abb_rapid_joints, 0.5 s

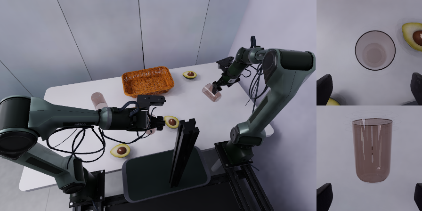R joints -18 95 -55 9 46 -42, 309 -383 113, 17 6 -98, 31 -95 0, 96. L joints -77 86 -46 40 49 -87, 161 45 153, 48 -14 -87, -28 -96 0, 96. Camera -202 70 727, 60 -13 -79, -22 -98 0
T_ROB_R: MoveAbsJ [-18.3,94.8,-55.3,8.9,45.9,-42.4], vmax, fine, tool0;
T_ROB_R: g_MoveTo 95.8;
T_ROB_L: MoveAbsJ [-76.5,85.7,-46.4,39.6,48.6,-86.7], vmax, fine, tool0;
T_ROB_L: g_MoveTo 95.9;

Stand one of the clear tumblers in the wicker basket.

T_ROB_R: MoveAbsJ [-18.5,95.1,-55.6,9.2,45.4,-42.6], vmax, fine, tool0;
T_ROB_R: g_MoveTo 94.4;
T_ROB_L: MoveAbsJ [-76.5,86.2,-46.7,40.0,48.0,-87.1], vmax, fine, tool0;
T_ROB_L: g_MoveTo 94.8;
